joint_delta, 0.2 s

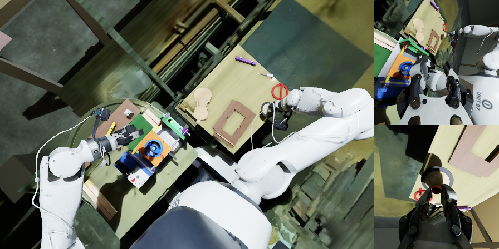R joints -62 27 -10 -97 -124 5 -18, 14 -620 106, 6 3 -100, 86 50 7, 22. L joints 1 -61 -15 -82 -41 0 -67, 397 -61 429, -26 -80 -54, -55 -34 76, 39. Camera 231 -151 1132, 7 -8 -99, -73 -68 0

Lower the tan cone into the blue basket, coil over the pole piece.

R516555514460519567430494 L500500500500500500500501
